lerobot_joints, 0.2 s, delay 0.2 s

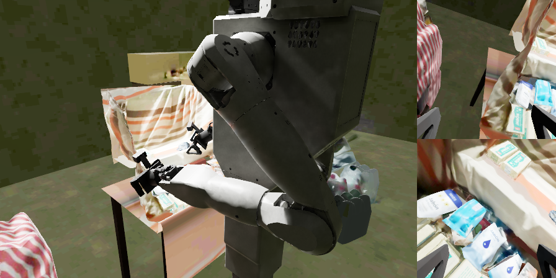R joints 17 -5 7 121 38 -38 37, 495 -125 150, 77 26 -59, 53 -77 34, 89. L joints -44 -6 6 -133 15 22 5, 362 234 161, 93 -4 -36, 7 -95 30, 89. Torso joints -60. Base. Head 0 54. Camera -455 701 644, 66 -67 -34, -71 -71 0
{"right_j1.pos": 16.6, "right_j2.pos": -4.7, "right_j3.pos": 7.4, "right_j4.pos": 121.4, "right_j5.pos": 38.3, "right_j6.pos": -38.0, "right_j7.pos": 37.0, "right_grip.pos": 99, "left_j1.pos": -43.7, "left_j2.pos": -6.2, "left_j3.pos": 6.3, "left_j4.pos": -132.5, "left_j5.pos": 15.4, "left_j6.pos": 22.1, "left_j7.pos": 5.1, "left_grip.pos": 99, "t1.pos": -60.0, "forward.pos": 0.0, "left.pos": 0.0, "turn_left.pos": 0.0, "pan.pos": 0.0, "tilt.pos": 54.3}

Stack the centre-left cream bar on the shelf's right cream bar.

{"right_j1.pos": 17.6, "right_j2.pos": -9.1, "right_j3.pos": 14.0, "right_j4.pos": 117.6, "right_j5.pos": 16.0, "right_j6.pos": -32.9, "right_j7.pos": 14.7, "right_grip.pos": 99, "left_j1.pos": -43.7, "left_j2.pos": -6.2, "left_j3.pos": 6.3, "left_j4.pos": -132.5, "left_j5.pos": 15.4, "left_j6.pos": 22.1, "left_j7.pos": 5.1, "left_grip.pos": 99, "t1.pos": -60.0, "forward.pos": 0.0, "left.pos": -0.2, "turn_left.pos": 0.0, "pan.pos": 0.0, "tilt.pos": 54.3}
